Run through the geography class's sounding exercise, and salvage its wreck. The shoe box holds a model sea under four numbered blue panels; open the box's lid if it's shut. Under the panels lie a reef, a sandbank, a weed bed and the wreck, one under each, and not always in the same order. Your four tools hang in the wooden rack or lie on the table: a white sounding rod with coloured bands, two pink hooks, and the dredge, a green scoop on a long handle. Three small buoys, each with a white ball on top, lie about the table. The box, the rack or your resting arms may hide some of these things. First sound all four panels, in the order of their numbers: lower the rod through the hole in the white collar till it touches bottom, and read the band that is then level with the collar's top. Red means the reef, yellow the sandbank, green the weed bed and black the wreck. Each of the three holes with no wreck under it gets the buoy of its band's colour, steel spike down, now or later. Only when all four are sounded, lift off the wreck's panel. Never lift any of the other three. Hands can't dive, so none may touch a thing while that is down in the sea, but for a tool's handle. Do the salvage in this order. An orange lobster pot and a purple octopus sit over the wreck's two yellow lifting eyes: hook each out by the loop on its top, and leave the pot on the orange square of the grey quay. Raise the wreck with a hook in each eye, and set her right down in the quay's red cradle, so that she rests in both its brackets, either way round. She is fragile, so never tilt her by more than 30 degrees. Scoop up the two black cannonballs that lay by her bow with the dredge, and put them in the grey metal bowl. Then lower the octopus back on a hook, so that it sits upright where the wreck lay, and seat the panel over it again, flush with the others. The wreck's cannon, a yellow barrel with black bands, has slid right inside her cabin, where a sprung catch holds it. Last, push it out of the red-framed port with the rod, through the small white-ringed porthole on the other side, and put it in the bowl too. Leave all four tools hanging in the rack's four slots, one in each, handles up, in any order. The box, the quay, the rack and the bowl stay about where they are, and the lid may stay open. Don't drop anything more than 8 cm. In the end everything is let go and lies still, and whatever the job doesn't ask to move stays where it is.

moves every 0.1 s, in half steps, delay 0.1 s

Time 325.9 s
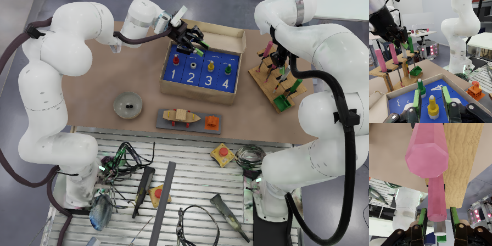C567 R605738408524587456587501548041e600648324 L525737429582512444444500417034e409674379

R506512496
R506510498
R504504500
hold
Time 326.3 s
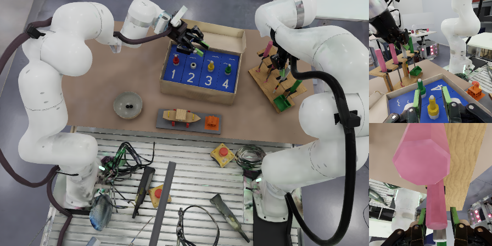C567 R606740407524587456587500548041e600648323 L525737429582512444444500417034e409674379

hold
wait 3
R500500500502498500460
R500500500502498500460
R500500498500500500463
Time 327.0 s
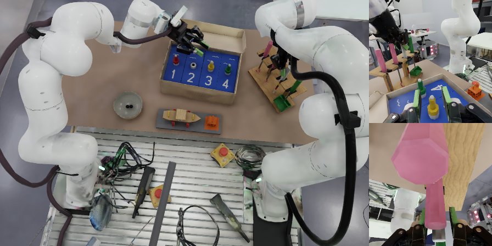C567 R606740407524587457587500549027e600648323 L525737429582512444444500417034e409674379

R500500500500500500473
R500500502500500500481
R500500502500500500482
R500500502500500500482
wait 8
R498490498
R496478496498502500490
R479478485
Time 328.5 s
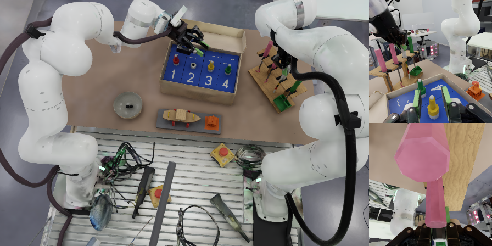C567 R606738408524587457587500549019e600648322 L525737429582512444444500417034e409674379

R463486478
R454498472
R456498470
R463478474
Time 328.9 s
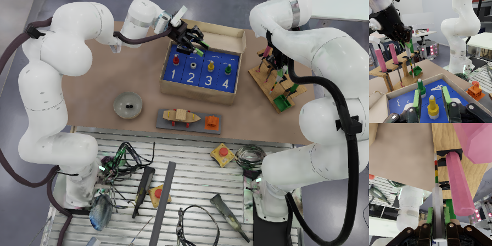C567 R597736403524586456587500549019e600648319 L525737429582512444444500417034e409674379

R465458476
R479424485
R494408492
R500398498
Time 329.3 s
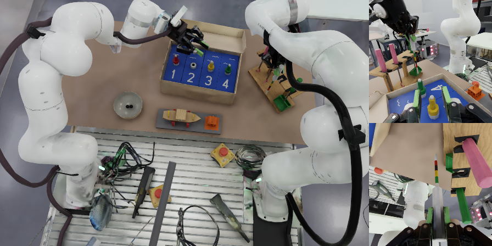C567 R594724401524587457587500548019e600647316 L525737429582512444444500417034e409674379

R500402496
R500444496
R500482498
R500508498
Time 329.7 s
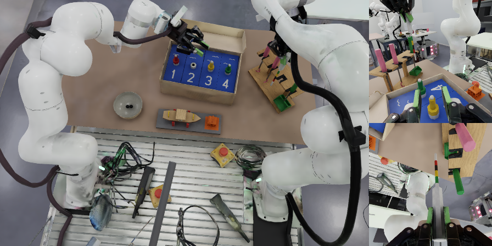C567 R594711400524587456588501548019e600647316 L525737429582512444444500417034e409674379

hold
R500496498
hold
hold
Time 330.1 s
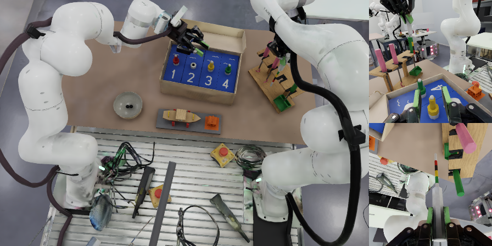C567 R594712401524587456587500548018e600647316 L525737429582512444444500417034e409674379

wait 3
R498502498500498500490e500500498
R494506498498490500490e500500500
R486514499496480498490e498500502
R478520501494470498490e498500506
R470528502492462498490e496500508
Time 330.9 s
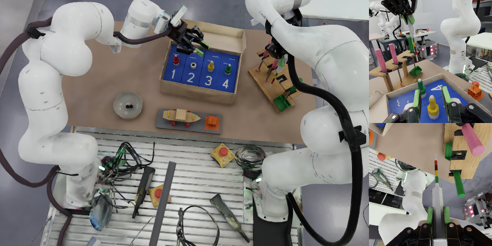C567 R591714400530585457580502560018e599648317 L525737429582512444444500417034e409674379

R464532502490454497490e494500508
R458536500488446497490e494500508
R452538499486438495490e492502508
R448540497484432495490e490502507
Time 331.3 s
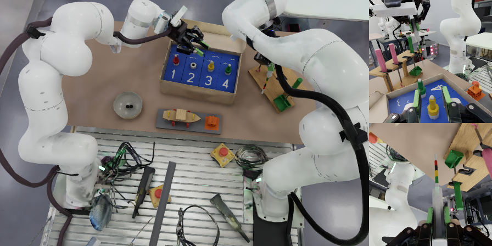C567 R581721399551579467545508589018e597648318 L525737429582512444444500417034e409674379

R442542495482426491490e488502507
R433542491477420489490e486502507
R427542488475416487490e482502507
R423542486473414485490e482502505
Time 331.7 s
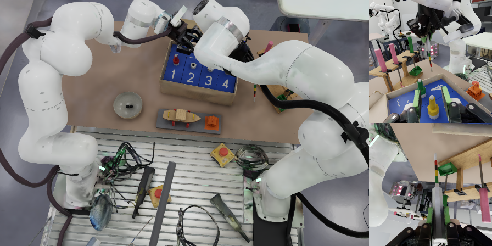C567 R568729397569572487496522597018e594648319 L525737429582512444444500417034e409674379

R419542482473410479490e480502501
R411542475471406476490e478502501
R406540467470406472490e478502497
R406536461472408467490e478502493
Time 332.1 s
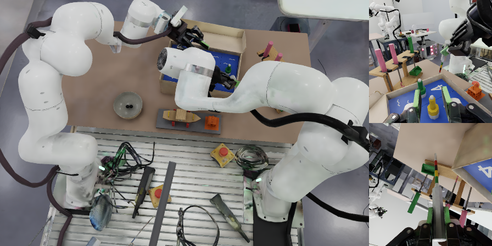C567 R549737391577560524442547567018e590649318 L525737429582512444444500417034e409674379

R401536453472406463490e477504489
R399538441474406459490e477504487
R400536433478408455490e479504483
R404534423482410453490e479504481
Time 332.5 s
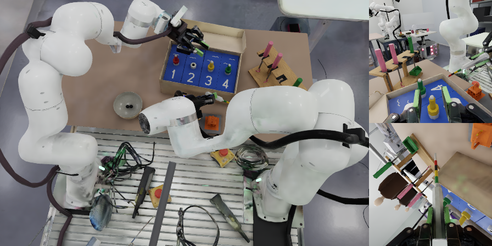C567 R527744379561546564435575508018e585649315 L525737429582512444444500417034e409674379

R407534415485412451490e481504479
R415532408489416448490e485504479
R425532400495420450490e485504477
R433534397499426450490e487504477
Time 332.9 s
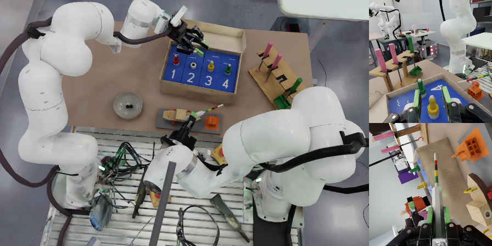C567 R509751359527536589476592470018e582650310 L525737429582512444444500417034e409674379

R443530397503430452490e491504474
R453528400506436456490e493504474
R461526404508440460490e499502474
R471524411510448463490e501502474
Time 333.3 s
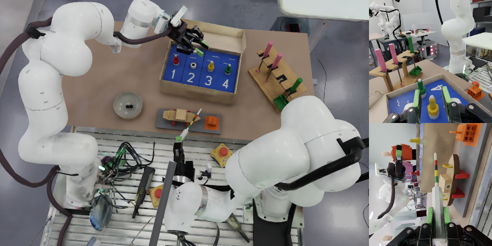C567 R498757337491529595523594474018e580651305 L525737429582512444444500417034e409674379

R480524421510456469490e499502476
R485522435509462474490e501502480
R489516448507470480490e505500484
R494510464505480486490e503500488
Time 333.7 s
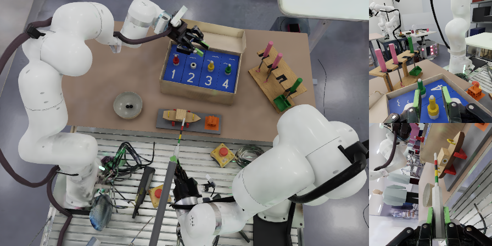C567 R495761322469526592546588491018e580651301 L525737429582512444444500417034e409674379

R497506480504488492490e502500492
R500504494502496496490e500500496
R498504502
hold
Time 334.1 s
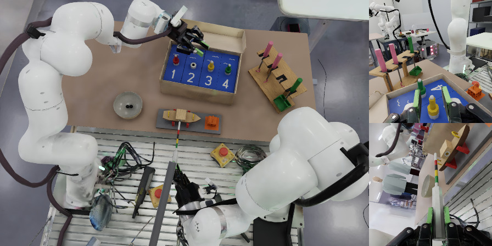C567 R495762320466525591550586495018e581651300 L525737429582512444444500417034e409674379

hold
hold
hold
R500514500
R500524500
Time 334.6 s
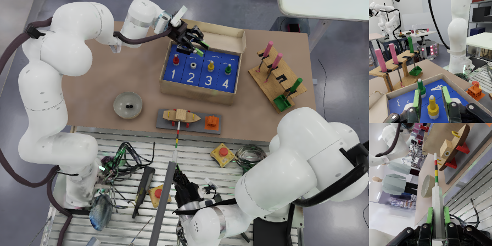C567 R495762320466526590550586495018e580651300 L525737429582512444444500417034e409674379

R500526500
R498518498
R498514500
R500514500
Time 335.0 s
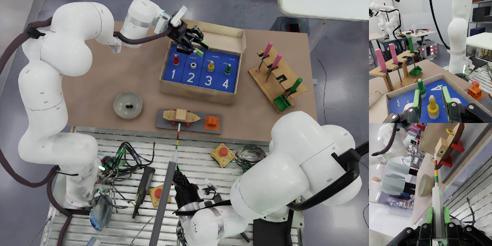C567 R495767319466526591550586494018e577653298 L525737429582512444444500417034e409674379

R500516500
R498514500
R498510500
R498504500
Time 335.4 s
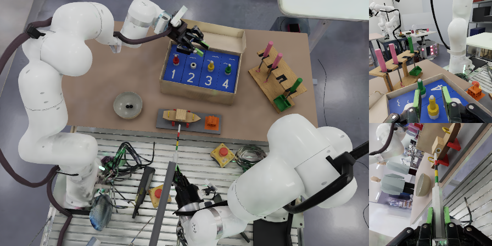C567 R495770319466526591550586494018e575653297 L525737429582512444444500417034e409674379

hold
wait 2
L500466500
L500434500
L500410500
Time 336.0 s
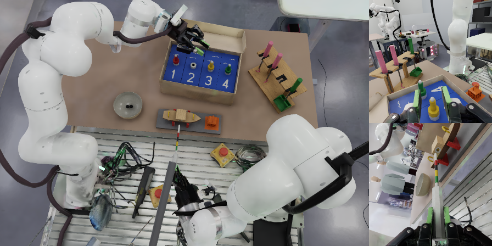C567 R495770319466526591550586494018e575653297 L525731430582512444444500417034e409672377

L500418498
L500424498
L498422498
L498450498
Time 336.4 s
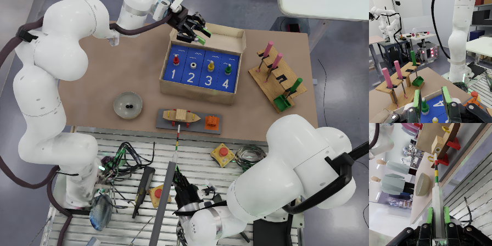C567 R495770319466526591550586494018e575653297 L525714429582513444444500417034e409668373

L500486500
L500508500
hold
L500496498
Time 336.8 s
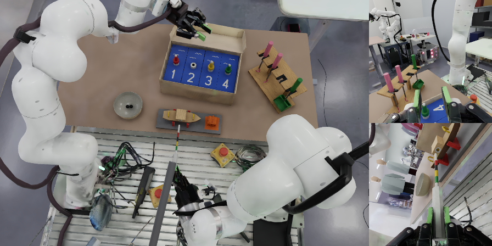C567 R495770319466526591550586494018e575653297 L525712430582512444444500417034e408667371

hold
hold
hold
L504508494502502502500e502500500
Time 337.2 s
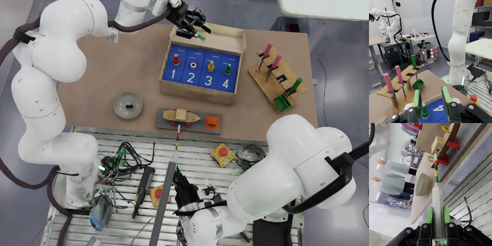C567 R495770319466526591550586494018e575653297 L525712429582512444444500417034e409666371

L509530472507506510500e510496491
L513562443515512521500e519488479
L514588419524518531500e528480464
L503604406530522536500e532476454
